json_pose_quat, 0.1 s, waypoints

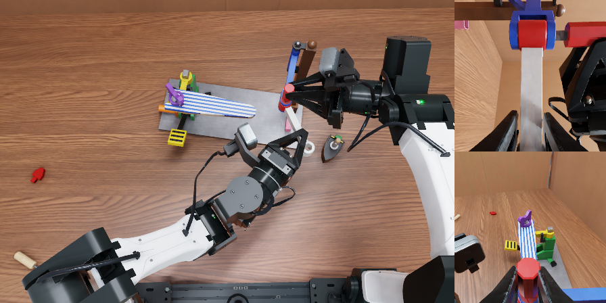R 349 -96 299, 26 92 -28, 96 -27 1, 17. L 281 -110 242, 76 -65 -1, 0 -1 100, 20. Camera 27 32 912, 33 -1 -95, -2 -100 0
{"right": {"position": [0.349, -0.096, 0.299], "rotation": [0.359, -0.636, -0.486, -0.480], "gripper": 0.017}, "left": {"position": [0.281, -0.110, 0.242], "rotation": [0.640, 0.647, 0.292, 0.296], "gripper": 0.020}}

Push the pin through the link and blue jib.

{"right": {"position": [0.346, -0.097, 0.286], "rotation": [0.360, -0.635, -0.486, -0.481], "gripper": 0.000}, "left": {"rotation": [0.639, 0.645, 0.294, 0.297], "gripper": 0.000}}
